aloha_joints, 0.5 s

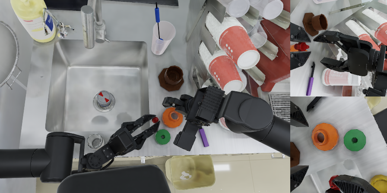R joints -64 -81 77 -138 25 -5 72, 334 -215 392, 20 7 -98, 40 90 15, 79. L joints -39 44 -88 -139 44 22 36, 283 -132 425, 53 -79 -29, -84 -54 -6, 20. Camera 147 -7 1165, 28 -13 -95, -3 -99 12
[-0.685, 0.762, -1.528, -2.428, 0.766, 0.392, 0.628, 0.19, -1.120, -1.416, 1.348, -2.409, 0.434, -0.083, 1.263, 0.73]

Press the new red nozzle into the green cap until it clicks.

[-0.405, 0.603, -1.652, -2.025, 0.371, -0.094, 0.626, 0.00, -1.120, -1.416, 1.348, -2.409, 0.434, -0.083, 1.263, 0.74]
